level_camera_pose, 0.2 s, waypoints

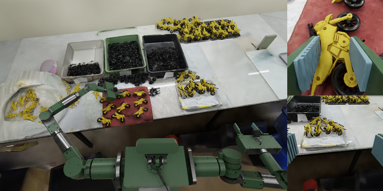R 515 775 298, 1 39 92, 100 -4 1, 86. L -198 1103 713, 73 66 20, 28 -2 -96, 33. Camera 1136, -1 85 53, 100 1 0
R629694324501539592600496501086 L451776428573566520528498404033

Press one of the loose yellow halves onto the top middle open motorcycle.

L451776428572566520528499404000
